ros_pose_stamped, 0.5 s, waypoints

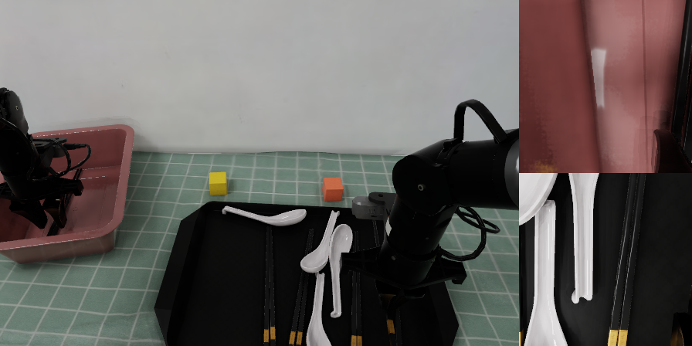R 281 -141 64, 1 0 -100, -11 -99 0, 5. L 458 398 32, 0 1 -100, 9 -100 -1, 26. Camera 8 30 529, 75 0 -66, -1 -100 -1
right_pose: {position: {x: 0.2806, y: -0.1411, z: 0.0645}, orientation: {x: 0.998, y: -0.056, z: 0.006, w: 0.000}}
right_gripper: {position: 0.0053}
left_pose: {position: {x: 0.4577, y: 0.3980, z: 0.0321}, orientation: {x: -0.999, y: -0.044, z: -0.002, w: 0.003}}
left_gripper: {position: 0.0263}

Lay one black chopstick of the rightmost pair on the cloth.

right_pose: {position: {x: 0.2327, y: -0.1199, z: 0.0708}, orientation: {x: 0.989, y: 0.149, z: 0.001, w: 0.006}}
right_gripper: {position: 0.0000}
left_gripper: {position: 0.0264}
